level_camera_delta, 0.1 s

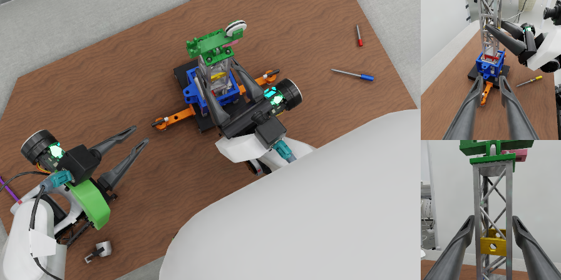R 9 626 204, -50 -50 71, 81 2 59, 40. L -95 618 108, 68 26 69, 71 1 -71, 19. Camera 817, 0 99 17, 100 0 0

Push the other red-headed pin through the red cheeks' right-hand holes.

R503502497501500500501 L500500500500500500501
